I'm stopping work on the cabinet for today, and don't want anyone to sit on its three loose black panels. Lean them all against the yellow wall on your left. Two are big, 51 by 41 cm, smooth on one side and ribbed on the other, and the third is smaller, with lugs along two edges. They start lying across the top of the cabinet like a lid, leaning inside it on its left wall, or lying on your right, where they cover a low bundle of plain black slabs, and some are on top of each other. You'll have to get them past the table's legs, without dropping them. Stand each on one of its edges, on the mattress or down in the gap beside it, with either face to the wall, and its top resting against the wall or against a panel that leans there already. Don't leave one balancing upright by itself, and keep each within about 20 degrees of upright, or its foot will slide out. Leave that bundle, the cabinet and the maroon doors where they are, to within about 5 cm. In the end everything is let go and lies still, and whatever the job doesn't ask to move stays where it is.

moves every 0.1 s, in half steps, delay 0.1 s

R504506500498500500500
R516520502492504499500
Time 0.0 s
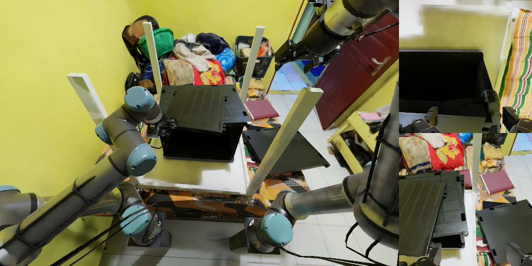C550 R574564370500587549600503496087 L460642376503589546400500506087

R534542502484508498500
R557568504476514499500
R581594504466518500500
R602616499456524505500
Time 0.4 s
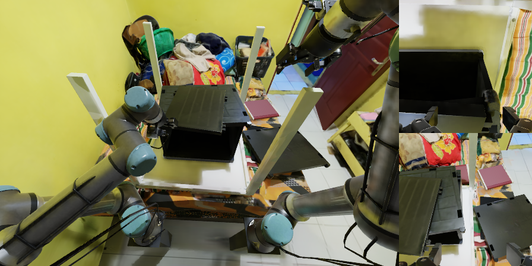C550 R578569370502590544600502492087 L460642376503589546400500506087

R622632493451528511500
R635642486448532520500
R644646477449534528500
R647644468451536535500
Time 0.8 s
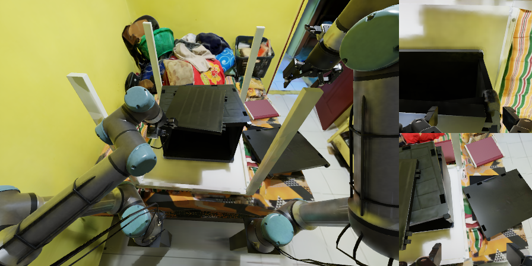C550 R591584369503597525598502481087 L460642376503589546400500506087

R645638461456538541500
R638626455464538544500
R626612455473538545500
R610594456480536542500
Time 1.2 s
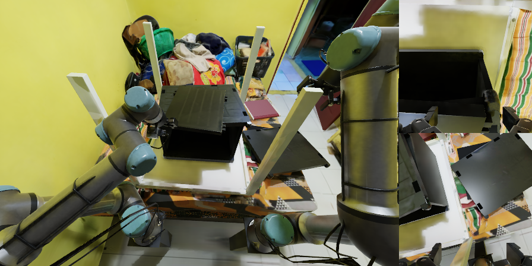C550 R609601365490599507593512465087 L460642376503589546400500506087

R591576462486530538500
R565554471491522529500
R542534481496514519500
R525520489497508510500
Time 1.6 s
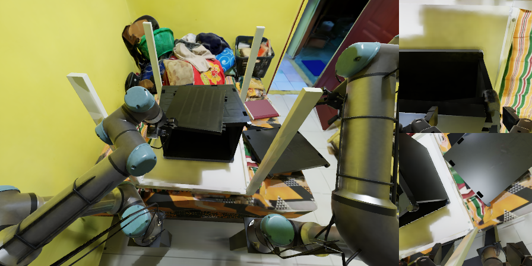C550 R620610360475597502585523452087 L460642376503589546400500506087

R514510495499504506500
R506506497
R502504500
hold
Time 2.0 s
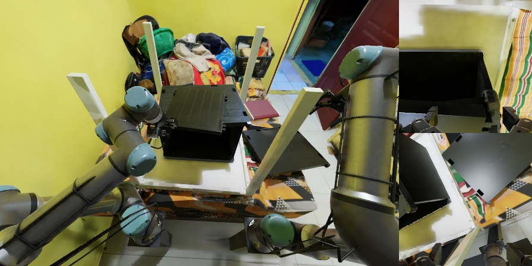C550 R623612359472596502583526450087 L460642376503589546400500506087

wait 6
R504512500496504502500
R516548498483512514500
R532600497465528530500
R551658489443546550500
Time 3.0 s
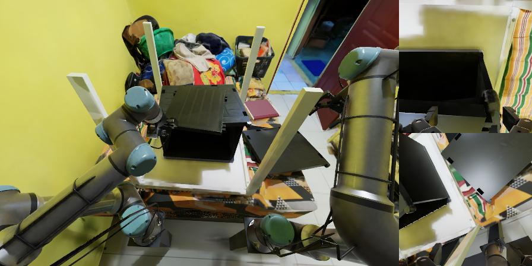C550 R623614359469595500581526447087 L460642376503589546400500506087

R570708475425566574500
R586746457412588596500
R570696460428574580500
R578706443424590595500
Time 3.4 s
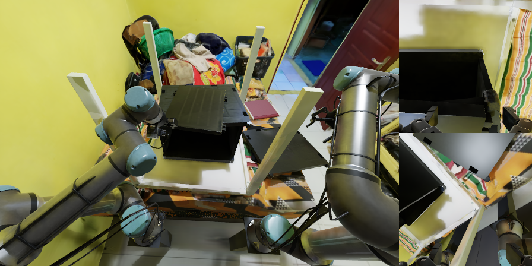C550 R631637357443581486558527423087 L460642376503589546400500506087

R587710430421608609500
R599726413413630628500
R581678429431608604500
R588680418431618610500
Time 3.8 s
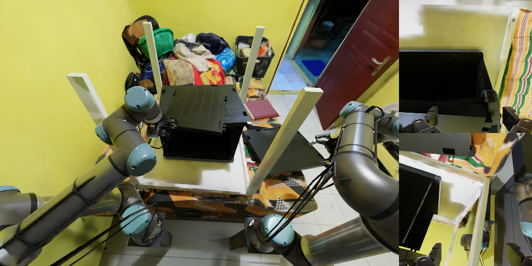C550 R641663349410544496510511401087 L460642376503589546400500506087

R591682410432622614500
R596692395430630622500
R593694386433632624500
R581682387438622617500
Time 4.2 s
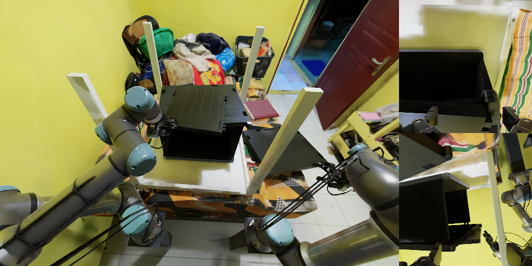C550 R652685339407504538463475411087 L460642376503589546400500506087

R562658397450602600500
R542620419464576574500
R525580447477548549500
R513546468487528528500
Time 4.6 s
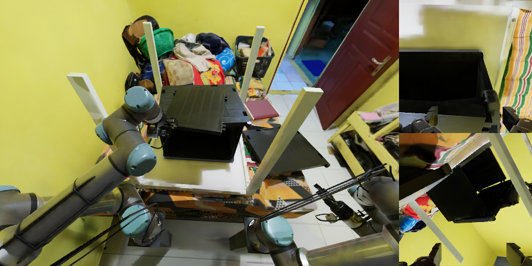C550 R660704327437482576447438442087 L460642376503589546400500506087

R506524483494514515500
R501510492497506506500
R500504496
hold
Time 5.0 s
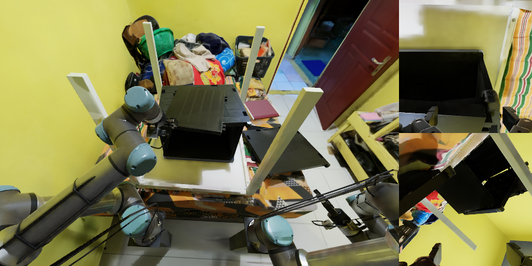C550 R661709324446480582448431449087 L460642376503589546400500506087

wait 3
R501508510501504492500
R500516518504506483500
R500518520506508483500
R499522526508508477500
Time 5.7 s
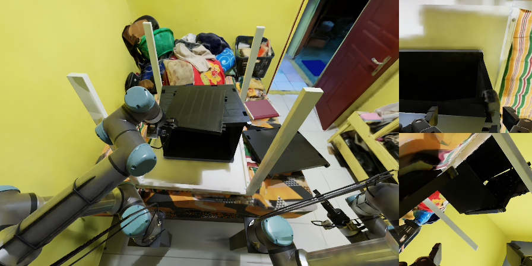C550 R661710324446481582446433450087 L460642376503589546400500506087

R499526530509510473500
R498530534509510469500
R497526530507510473500
R497526532507510471500
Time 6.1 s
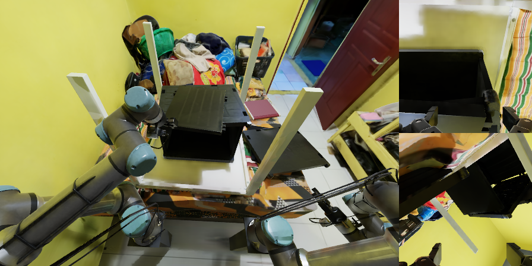C550 R661713328448484584437440450087 L460642376503589546400500506087

R499526532509510469500
R500528534511512467500
R499524528509508473500
R499524528509510471500
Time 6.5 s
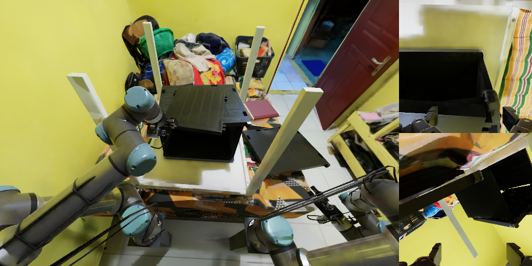C550 R661716332450487586428451451087 L460642376503589546400500506087

R499526530509510469500
R499530532508510465500
R500530536510512463500
R500532538510512459500
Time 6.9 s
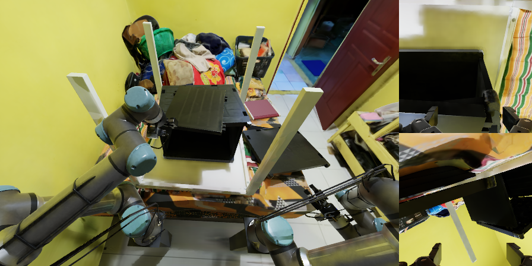C550 R661719335452491587421462453087 L460642376503589546400500506087

R500530536510512461500
R500530536512510459500
R500530536512510457500
R500528534510510461500
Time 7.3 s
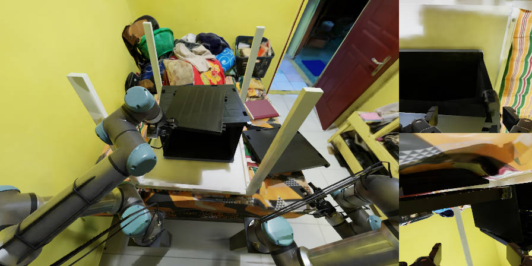C550 R661723339456495589413478456087 L460642376503589546400500506087

R500528534512510459500
R500528536512510457500
R501524532510510461500
R502526534510510457500
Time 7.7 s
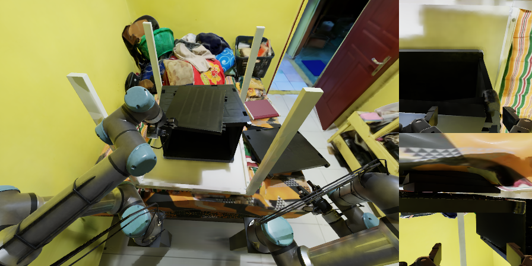C550 R661727343459498591409495459087 L460642376503589546400500506087

R502526534511510455500
R501522530510508461500
R501522530510510457500
R503524532509510453500
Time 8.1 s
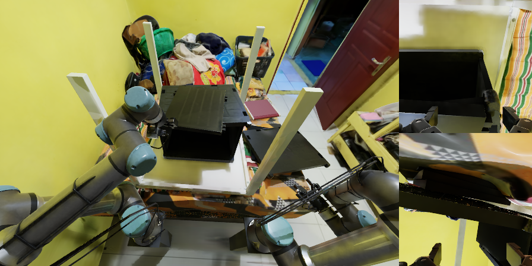C550 R661730347463501593408513463087 L460642376503589546400500506087

R503520526508508461500
R503522528510508457500
R501524530509508453500
R504524534510510447500
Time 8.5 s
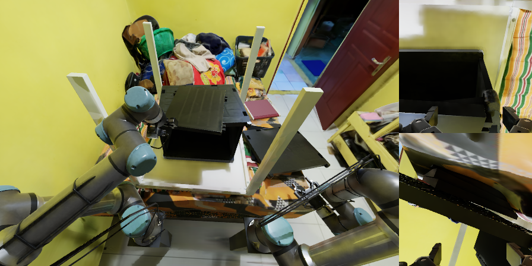C550 R662733351467504594411531467087 L460642376503589546400500506087

R504524536510510443500
R503518528509508455500
R503516528509508455500
R503516526509508455500
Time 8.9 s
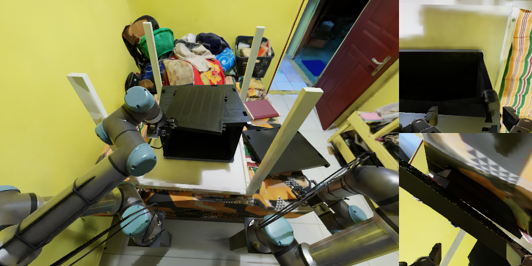C550 R662736354472506596418551473087 L460642376503589546400500506087

R502512522508508461500
R502512522508508459500
R504510522508508457500
R504510520506506461500
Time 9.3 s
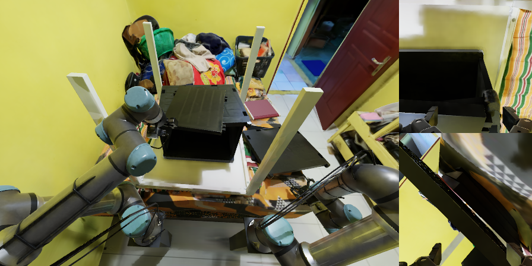C550 R663737357476507597427565477087 L460642376503589546400500506087

R504508522506506459500
R504508520506506461500
R504508520506506461500
R502506516505504469500
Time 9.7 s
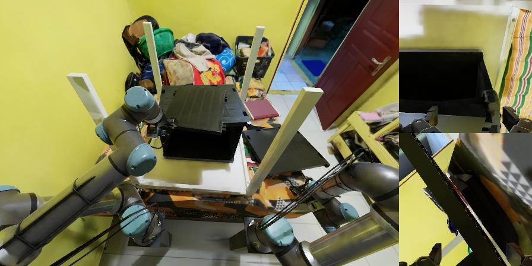C550 R663739359481509598439577481087 L460642376503589546400500506087

R501504514505504469500
R501504514505504469500
R503504514505506469500
R503504514503506472500
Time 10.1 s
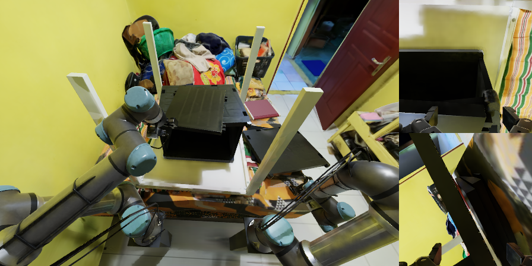C550 R664739361484509598449585484087 L460642376503589546400500506087

R503502514503506472500
R503502512503504472500
R503502512503504474500
R501502510503504474500
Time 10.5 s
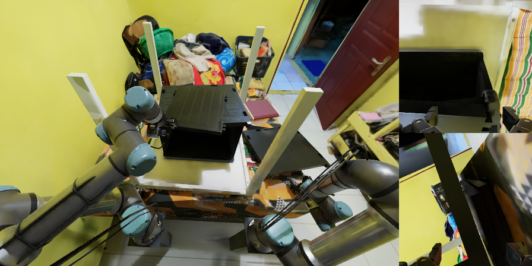C550 R664740362487509599459590486087 L460642376503589546400500506087

R501500510503504476500
R501500508502502482500
R501500508502502482500
R501500508502502480500
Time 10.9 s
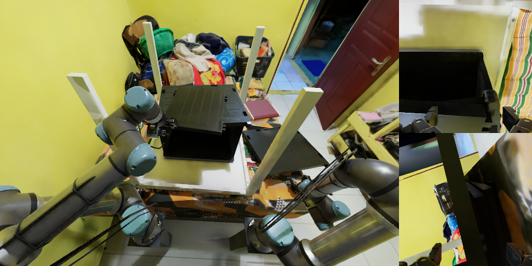C550 R664740363490509599468594488087 L460642376503589546400500506087

R503500508502504478500
R503500510503504476500
R503500510503504476500
R501498508502504482500
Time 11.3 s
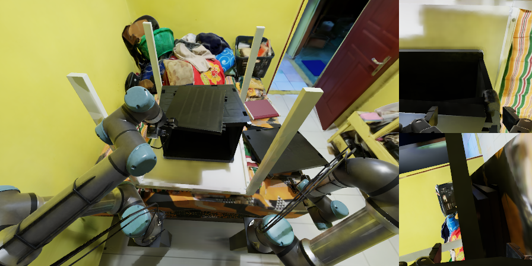C550 R665740364492509599476597489087 L460642376503589546400500506087

R501498508502504480500
R501498508502504480500
R503498508502504478500
R501498506502502482500
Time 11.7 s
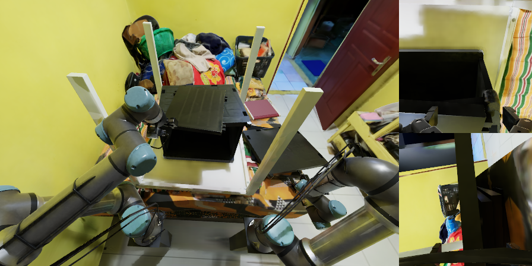C550 R665740365495509599484598491087 L460642376503589546400500506087

R500500504501502488500
R500500504501500492500
hold
hold
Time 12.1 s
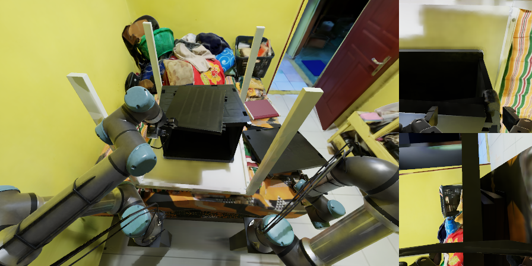C550 R665740366496508600490599491087 L460642376503589546400500506087

hold
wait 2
R499502512
R499502524
R500502534
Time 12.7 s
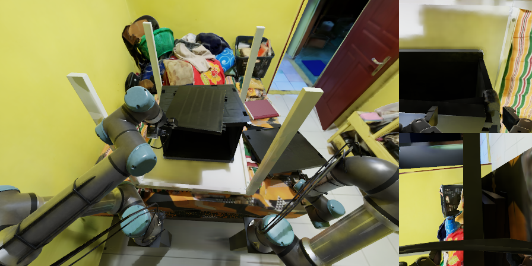C550 R665740366496508600491599491087 L460642376503589546400500506087

R500502542
R500502540
R500502542
R498502542
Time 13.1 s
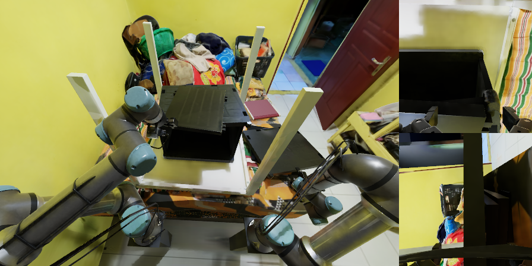C550 R665740371496508600491599491087 L460642376503589546400500506087

R499502544502500500500
R500502540
R500502538
R500502536
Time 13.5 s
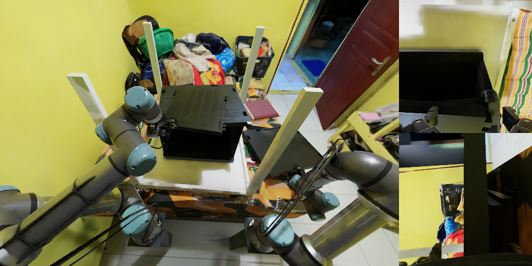C550 R665741376496508600492599492087 L460642376503589546400500506087

R501502526500500500460
R500502518500500500460
R501502510500500500460
R500502504
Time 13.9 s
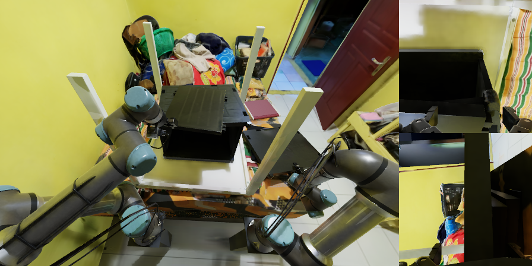C550 R665741379496507600492599492080 L460642376503589546400500506087

R500500502500500500460
R500500500500500500460
R502500500500500500460
R502500500500500500460
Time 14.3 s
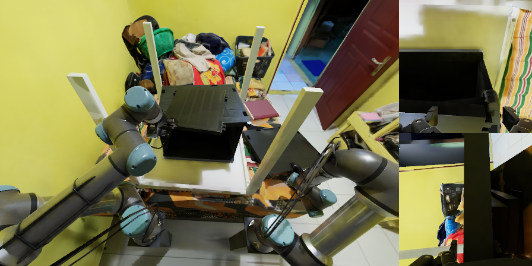C550 R665741380496507600492599492042 L460642376503589546400500506087

R502500500500500500464
R502500500500500500469
R502498500500500500469
R502498500500500500469
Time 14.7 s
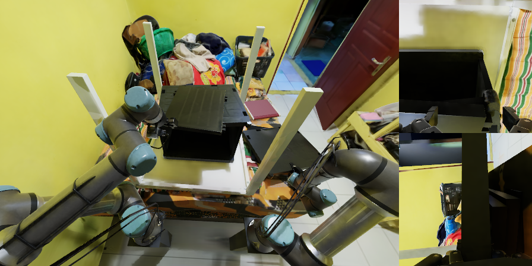C550 R665741380495508600492599492031 L460642376503589546400500506087

R500498500
R500498500
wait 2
R500486496
R499476494
R499464492
R501456492
R499458492
R499456490
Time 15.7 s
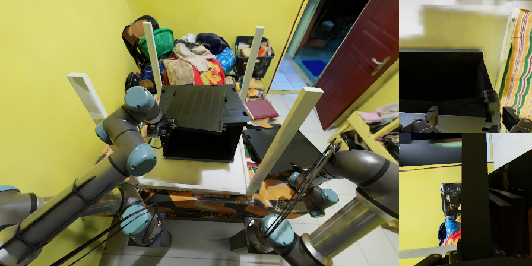C550 R665738379495508600492599492031 L460642376503589546400500506087

R499456488
R499454486
R501452486
R501462488
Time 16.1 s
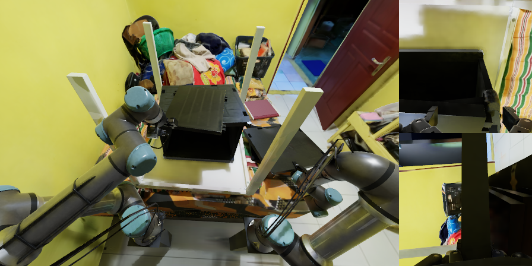C550 R665732378495508600492599492031 L460642376503589546400500506087

R499474492
R499484494
R500492496
R500496498
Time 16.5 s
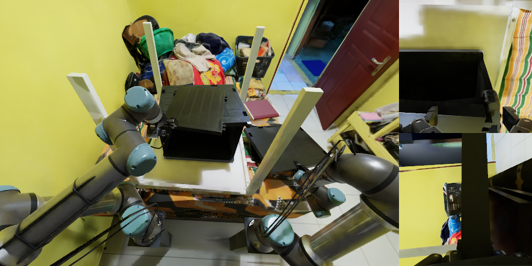C550 R665729377495508600492599492031 L460642376503589546400500506087

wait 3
R503486506
R509454527
R516404555502496500490
R519344584504494500490
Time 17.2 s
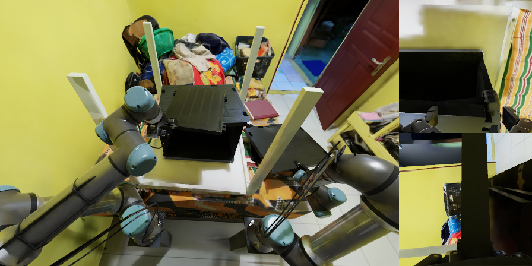C550 R665727378495508600492599492031 L460642376503589546400500506087

R513284601506492499490
R507316584506494499490
R492282581506492501490
R477260571506492501490
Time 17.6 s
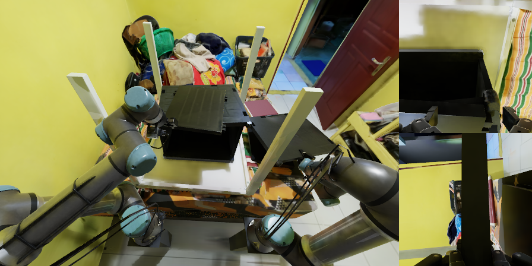C550 R667707388493506600492599494031 L460642376503589546400500506087

R477304553504494502490
R466292544504494502490
R461306530504494502490
R464334522504494500490
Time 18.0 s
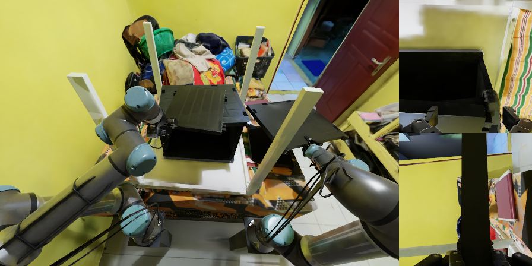C550 R665681396490504599492600495031 L460642376503589546400500506087

R471380513
R483424506
R490460503
R496480502
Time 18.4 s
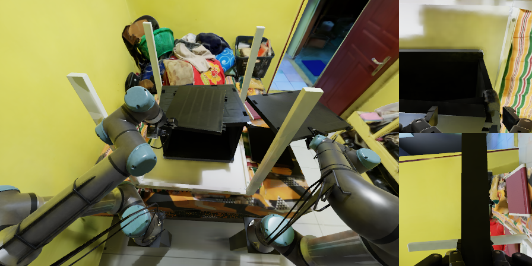C550 R661666397488503599492600496031 L460642376503589546400500506087

R498490502
R498494502
R498494502
R500496502
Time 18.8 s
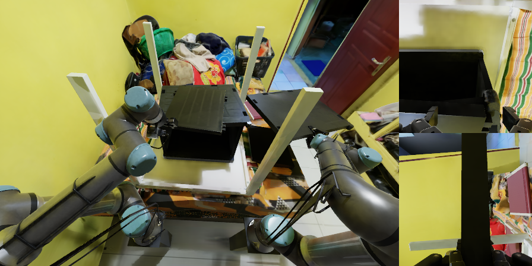C550 R661664397487503599492600496031 L460642376503589546400500506087

hold
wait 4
R496490504
R490458515500498500490
R475412529502496498490
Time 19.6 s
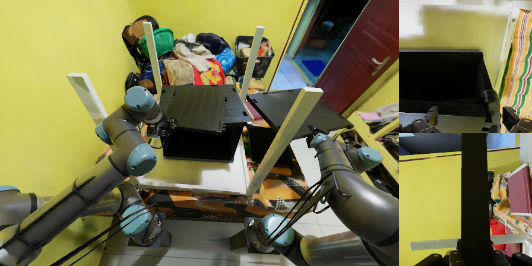C550 R661663398487502599492600497031 L460642376503589546400500506087

R454354541502492496490
R432300545503488494490
R408256542503486492490
R423300528503488494490
